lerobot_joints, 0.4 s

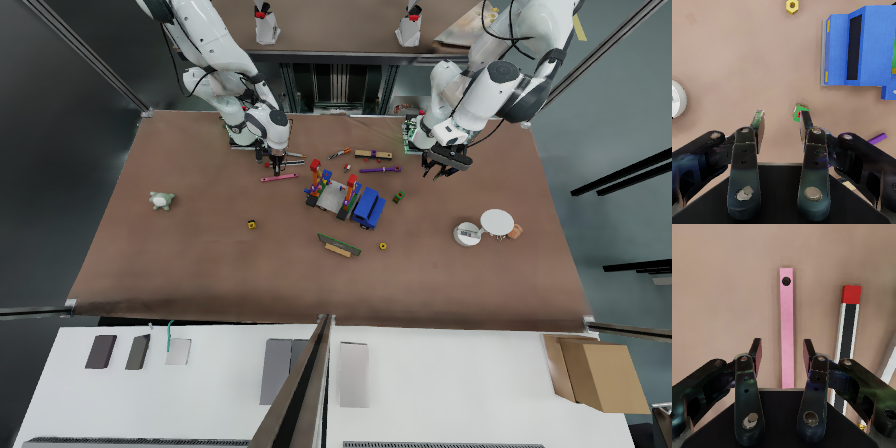R joints 1 -5 46 -156 -19 142 143, 269 -297 87, 5 -28 -96, -99 -17 0, 44. L joints -64 -32 39 -134 22 119 -12, 452 368 365, 19 -8 -98, -42 -91 0, 32. Camera 877 25 1053, -31 0 -95, -2 100 0
{"right_j1.pos": 0.6, "right_j2.pos": -4.6, "right_j3.pos": 45.5, "right_j4.pos": -155.9, "right_j5.pos": -19.2, "right_j6.pos": 142.3, "right_j7.pos": 143.4, "right_grip.pos": 51, "left_j1.pos": -63.5, "left_j2.pos": -32.0, "left_j3.pos": 38.9, "left_j4.pos": -133.8, "left_j5.pos": 21.8, "left_j6.pos": 118.6, "left_j7.pos": -12.2, "left_grip.pos": 38}

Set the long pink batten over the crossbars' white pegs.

{"right_j1.pos": -1.3, "right_j2.pos": 2.2, "right_j3.pos": 45.1, "right_j4.pos": -156.1, "right_j5.pos": -29.5, "right_j6.pos": 146.5, "right_j7.pos": 150.3, "right_grip.pos": 52, "left_j1.pos": -63.5, "left_j2.pos": -32.0, "left_j3.pos": 38.9, "left_j4.pos": -133.8, "left_j5.pos": 21.8, "left_j6.pos": 118.6, "left_j7.pos": -12.2, "left_grip.pos": 38}
